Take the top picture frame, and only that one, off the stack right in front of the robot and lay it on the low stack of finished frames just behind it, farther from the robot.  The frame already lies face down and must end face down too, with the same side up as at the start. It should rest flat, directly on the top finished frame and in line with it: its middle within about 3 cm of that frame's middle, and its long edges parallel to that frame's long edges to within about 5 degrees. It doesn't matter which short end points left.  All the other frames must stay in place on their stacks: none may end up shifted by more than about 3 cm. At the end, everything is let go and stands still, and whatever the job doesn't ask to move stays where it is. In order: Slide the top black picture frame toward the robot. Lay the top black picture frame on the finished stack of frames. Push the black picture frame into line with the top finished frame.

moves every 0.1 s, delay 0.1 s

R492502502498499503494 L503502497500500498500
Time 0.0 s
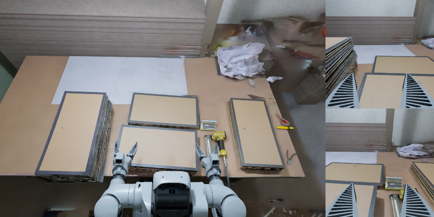C558 R578782361500538593600499500119e559730200 L452780362502535594600499498119e448728198

R484503505496498506494 L505503494500500495500
R464505512493496512477 L511507487500499488491
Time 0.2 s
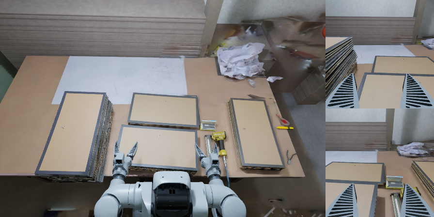C558 R577783361499540592600501501115e559732201 L453780361503535594600497498119e448727197

R448507517490495517480 L515511481500499484491
R441505520488494520471 L520515475500499480485
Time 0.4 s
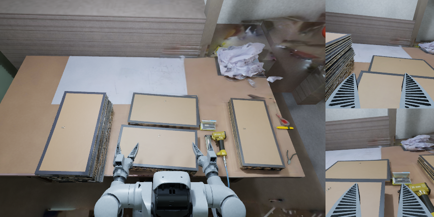C558 R568786363492546589599511503096e559739205 L456781358506534594599488498112e450724196

R441504522488494521480 L523517471500498477490e502477493
R439503525488494522471e471570596 L523519469500498475485e498480495
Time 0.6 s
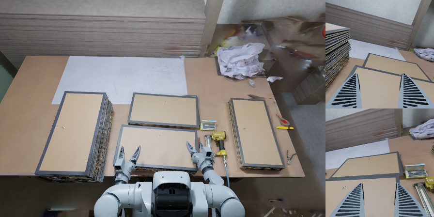C558 R557788365481552583597525506074e556752216 L460784354511532594596472499101e452720195

R438503526490494522481e496555584 L525519468500499475490
R465498519494496512492 L514512480499499486495
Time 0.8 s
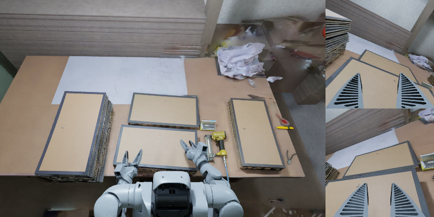C558 R544790369470556577591540506053e552764232 L466787348515529595589455499090e452717194

R462505516490496513480e531532556 L513512481499499487490
R446510518485493519480e524529566 L521513475500499479490e496497500
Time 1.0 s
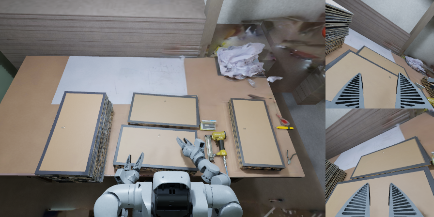C558 R538789372464555575588547507043e554769241 L469789344518527594584446500085e452715193

R435514522483492523472e520525567 L524518470500498475484e495500501
R429516526482492526482e519520565 L525518469500499476490
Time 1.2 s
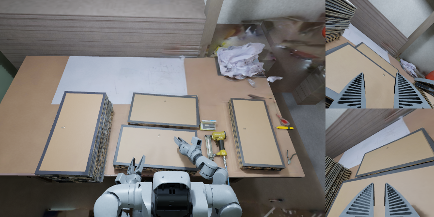C558 R530791374457557570583555506020e557773248 L473792339521524595573432501074e452715193

R437522524484493522485e515514549 L524518470500499476485
R460528522489496513500e511507530 L524518472500499476490
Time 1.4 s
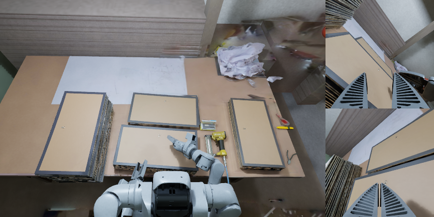C558 R516794378444556561572569504002e560776258 L479795332524519595560420501063e451716194

R478530515496498505500 L521523475500499476485
R487534512499500502500 L519527477500499476491
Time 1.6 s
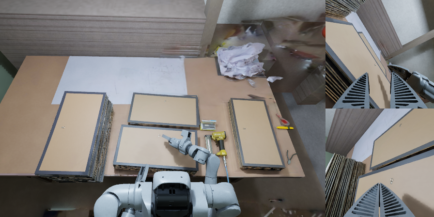C558 R509800382438555556567574501000e561777263 L483799327526514596545411501052e451719194

R490531508e518501495 L515532482501499477500
R492530505e523502495 L511536486501500478500
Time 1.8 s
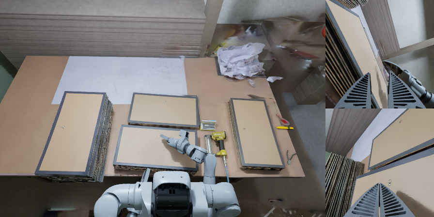C558 R506806384437554556566575501000e562777262 L486804322527509596529404501045e451724196

R501526503 L507536492500500481500
R501519500 L503533495500500484500
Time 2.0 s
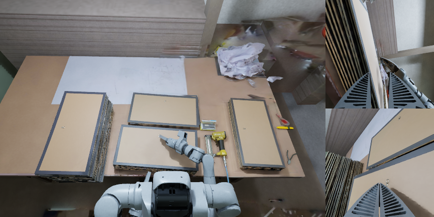C558 R505812385437554556566576501000e566778261 L488811319527505596514401501045e450732199

R500513499 L501523498501500489500
R500511498 L500515500501500493500
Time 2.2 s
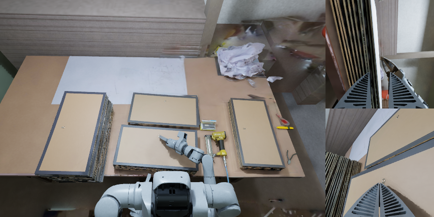C558 R505814385437554556566575501000e568778261 L488817318527502596504400500045e449738203

R500510499e509500499 L499507501500500497500
R500510499e508500499 L499502501
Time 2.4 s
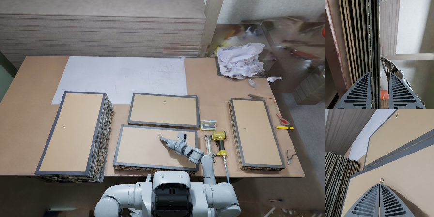C558 R505816385437554556566575500000e568778260 L489820318527500596500400500045e449741205

R501506499
R500503499
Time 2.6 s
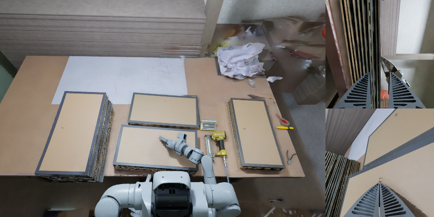C558 R505817385437554556566576501000e570778260 L489820318527500596500400500045e449742205

R500503499
R500503499
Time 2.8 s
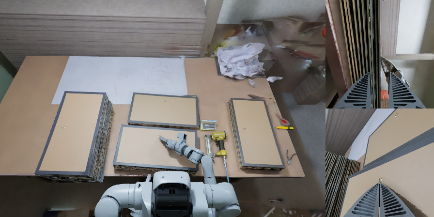C558 R505817385437554556565576501000e570778260 L488820318527500596500400500045e449742205

R500503499
R500503499
R500503499
R500503499
R500506495 L501500501
R500508492 L501500503
R499508483 L502500507
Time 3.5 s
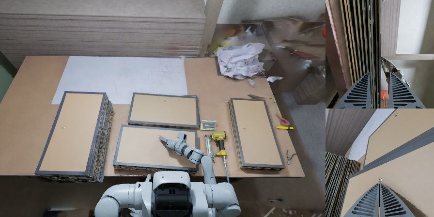C558 R505817385437553557565576501000e570777259 L488820318527500596500400500045e448742205

R499509475 L504500511
R498508470 L506499516
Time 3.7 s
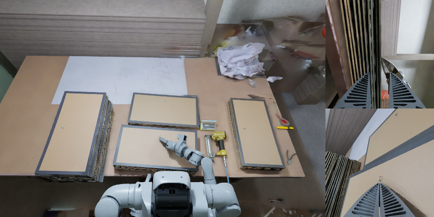C558 R505817383437553557565576501000e570777256 L488820320527501596500400501045e449742205

R498508469 L507498518
R499507469 L507498517
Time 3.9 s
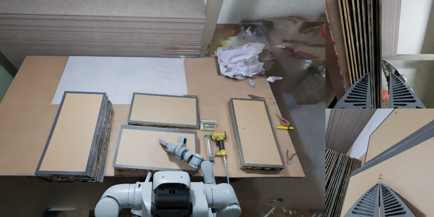C558 R504817378437553557565576501000e571776251 L489820323527501596500400501045e449743206

R499506470 L507498515
R499506476 L507498510
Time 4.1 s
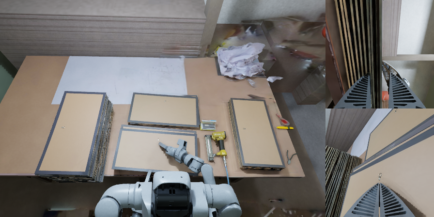C558 R504817373437553557565576501000e572774246 L490820326527501596500400501045e449744206

R499505483 L506498506
R500505490 L505499503
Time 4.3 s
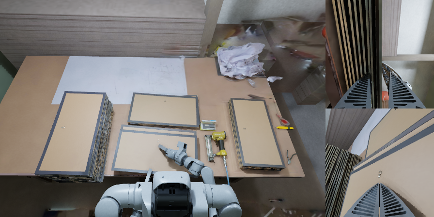C558 R504817369437553557565576501000e572773242 L490820327527501596500400501045e450745207

R500505494 L504499502
R500505496 L504499502
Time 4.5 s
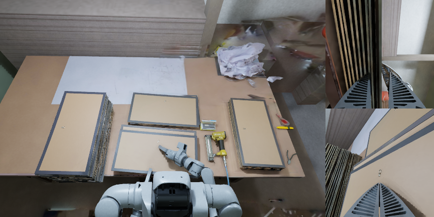C558 R504817368437553557565576500000e572772241 L490820328527501596500400501045e450745207

R500505496 L504500501
R500505496 L502500501
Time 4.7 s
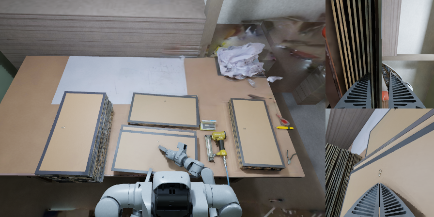C558 R504817368437553557565576500000e572772241 L491820328527500596500400500045e450745207

R500505497
R500505497
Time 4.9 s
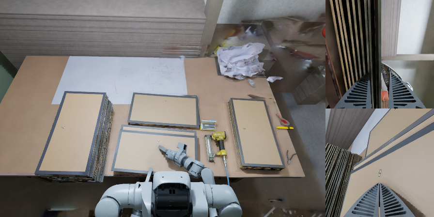C558 R504817368437553557565576500000e572772241 L491820328527500596500400500045e450745207

R500505497
R500498497 L501500499500500500460
R500490497 L501500500500500500460
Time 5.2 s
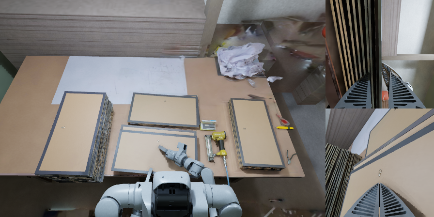C558 R504817368437554557565576500000e572772241 L491820328527500596500400500035e450745207

R503476499501498498500 L500500500500500500475
R507465502503498498500 L499500500500500500489
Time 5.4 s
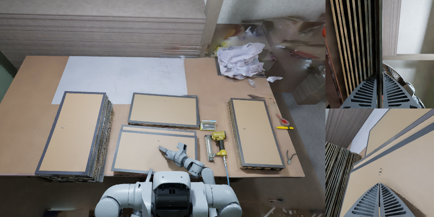C558 R504815367438555556567575500000e572772242 L491820328527500596500400500012e450745207

R517464506508496494500 L499500500500500500489
R526467508511493490500 L500500500500500500489
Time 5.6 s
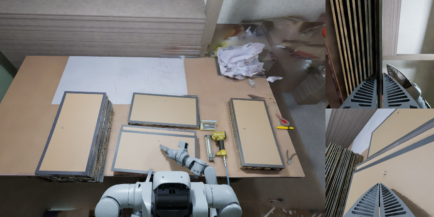C558 R507809367438555556569573504000e573773243 L491820328527500596500400500012e450745207

R535471509514491487500 L500494501
R540473510517490485500e558493509 L500489502
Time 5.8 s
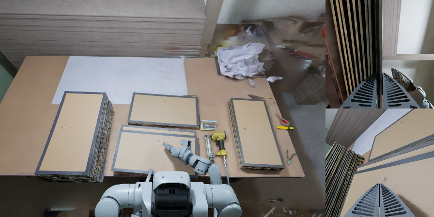C558 R513802369440555558573567513000e579773246 L491820328527500596500400500012e450745207

R542476509518489484500e565485505 L500476508
R543478508517489483500 L501465514
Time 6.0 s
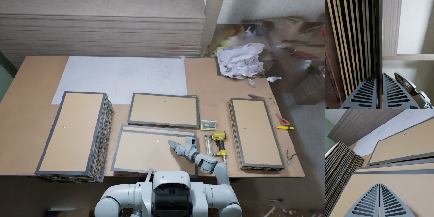C558 R521797371441554560579556526000e590772247 L491818329527501596500400501012e450743206

R542479506516491484500 L502462526499501499490
R542479505515493485500 L502464537498502499490
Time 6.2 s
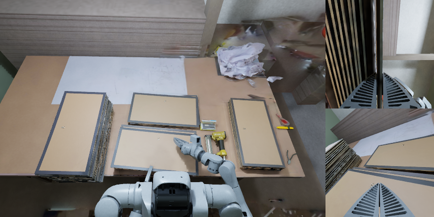C558 R531792374444553563582542538000e601768247 L492812333528502596500400502012e450740204

R542481502512498487500 L502469547498503500490
R543483500510502490500 L501476553498503500490
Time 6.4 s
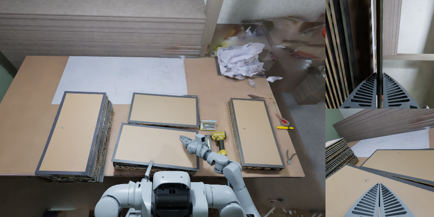C558 R541788375447552567585529544000e607763244 L492807340530505595500400505012e449739203

R544485498509506492500 L503483559499503500490
R544487496508509492500 L504487561499503500490
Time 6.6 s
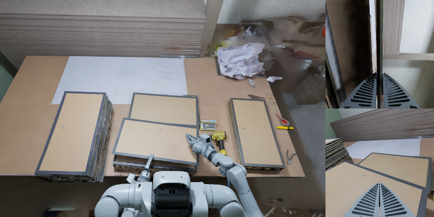C558 R550784376453550572588519544000e609758238 L493804351532509594501400509012e448743206

R543487496508509493500 L504490562499502500490
R542487497508509494500 L504490563499502500490
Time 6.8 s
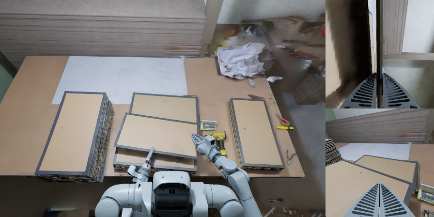C558 R560781376461548578592511539000e608754230 L494805362534512593502401512012e447749211

R535489497506508495500 L505490564499500500490
R529491497505506496500 L507489565499499499490
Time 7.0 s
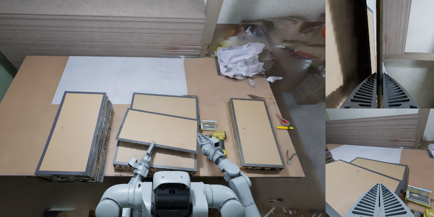C558 R568779376468545583594505533000e605750224 L495805374535514593503401514012e448757218

R519493499504504497500e496487485 L510491563498499499490
R512496499503503499500 L511492562498499499490
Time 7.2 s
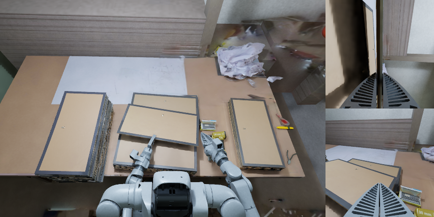C558 R573777376472543586595501530000e604748220 L496805386534517592503402517012e450764227

R508498500 L511492561499498499490
R503500500 L511493560499497499490
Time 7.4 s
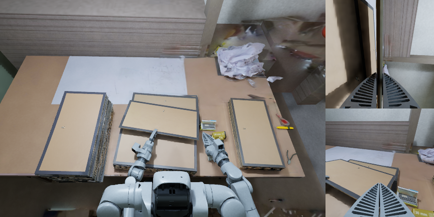C558 R575776376474542587596500528000e603746218 L498806397534520592504402520012e452770236

L510495560499496499490
Re506496501 L510495559499496499490
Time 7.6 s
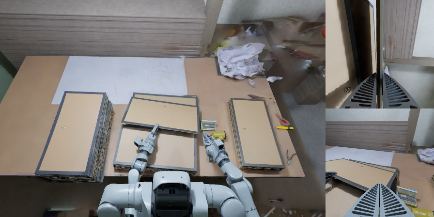C558 R576776376475542587596500528000e603746218 L501807411531523592503403523012e456775249

Re507495501 L510495557498497500490e506512555
L510495556498497500490e503508556
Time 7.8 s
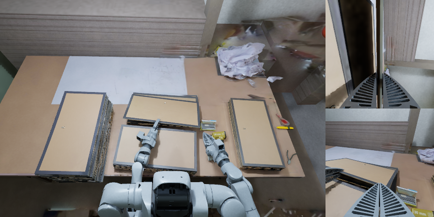C558 R576776376475542587596499528000e604745218 L503808419530525592503403525012e458777257

L507495548499497499490
L505495540500497499490
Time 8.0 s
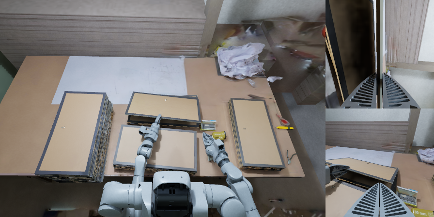C558 R575776376475542587596500528000e604745218 L505809429528527592503404527012e459778267

L505494527
L503494518500498500490e493500521
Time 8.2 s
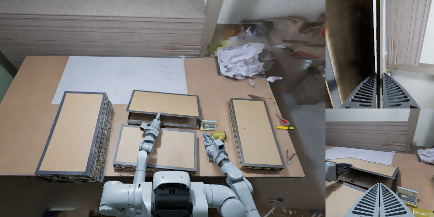C558 R576776376475542587596500528000e604745218 L506809436527527592502404528012e460779273

L501495510e492500512
Re505497501 L495496505
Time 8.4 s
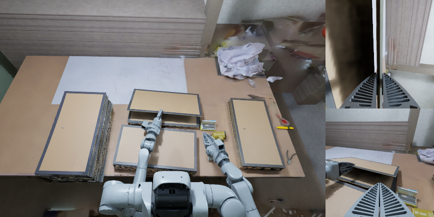C558 R576776376475542587596500528000e605745218 L508809438527528592502404528012e459779277

Re505497501 L496496503
L497496502
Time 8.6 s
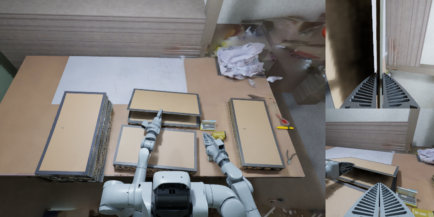C558 R576776376475542587596500528000e605744218 L507809438526528592502404528012e458779277

L497496502
L497496502
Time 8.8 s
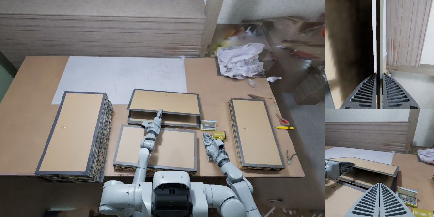C558 R576776376475542587596500528000e606744218 L507809438526528592502404528012e458779277

L498496502
L498496502
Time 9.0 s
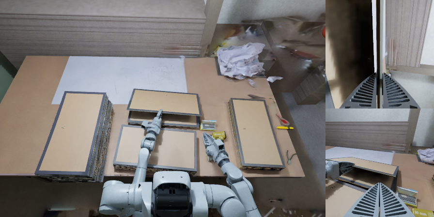C558 R576776376475542587596500528000e606744218 L507809439526528592502404528012e458779277

L499497501
L500498501
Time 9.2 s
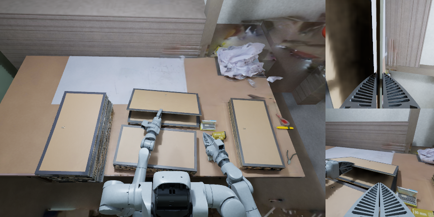C558 R576776376475542587596500528000e606744218 L507808439526528593502404528012e458779278

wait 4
L501505508497500500490
L501509516494500500490
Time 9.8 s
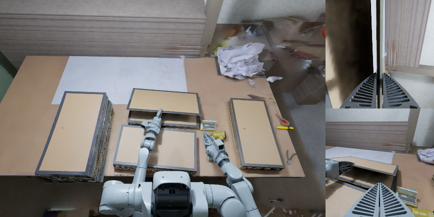C558 R576776376475542587596500528000e606744218 L507808440526529592502404529012e459778279

L501511512496500500490
L502510505e492499510
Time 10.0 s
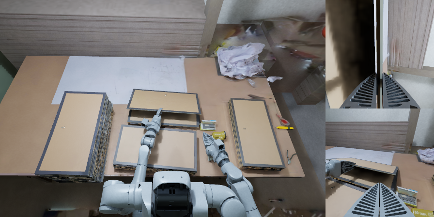C558 R576776376475542587596500528000e606744218 L507810443525531591502405532012e459778282

L501516498494501501518e491499508
L498519496488501502518
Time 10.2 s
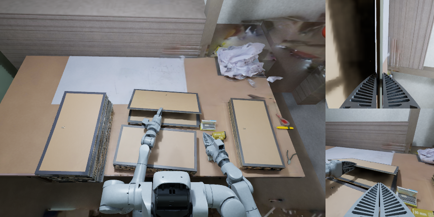C558 R576776376475542587596500528000e606744218 L507812443526533591501406534013e458778284

L498521495489500501516
L499523495491500501500
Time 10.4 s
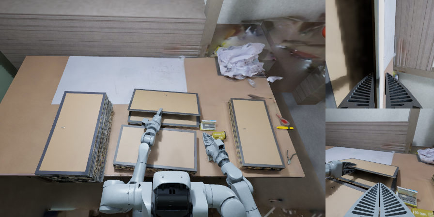C558 R576776376475542587596500528000e606744218 L507815442526540588502409541028e457778285

L500520495494500501500
L499517496493500501500
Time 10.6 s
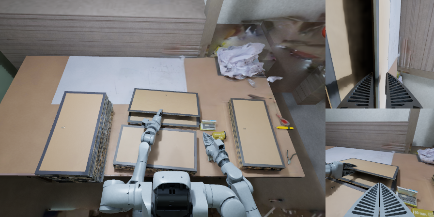C558 R576776376475542587596500528000e606744218 L507819442526544586503411545029e458778286

L499520494491500501500e494498510
L499517495492500501500e493498510
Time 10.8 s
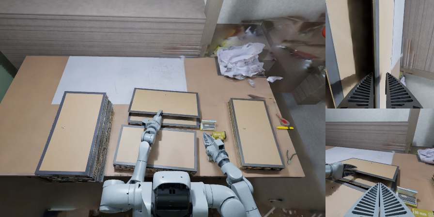C558 R576776376475542587596500528000e606744218 L507821441526548584503413549029e457777288

L497516494491500502500
L498514493491500501500
